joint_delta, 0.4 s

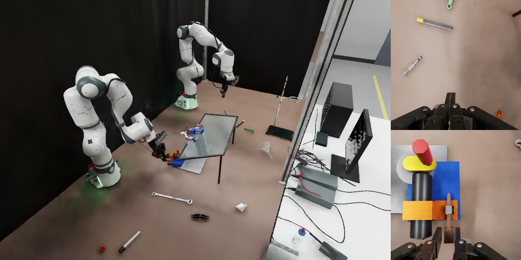R joints 44 -5 8 -164 -92 158 131, 242 -250 78, 50 4 -86, 13 -99 3, 22. L joints -35 -24 14 -143 6 117 -27, 381 401 281, -5 1 -100, 4 -100 -1, 1. Camera 954 -1103 1122, -39 70 -60, 88 48 0

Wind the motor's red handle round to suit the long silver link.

R522401512443578503447499 L500500500500500500500499
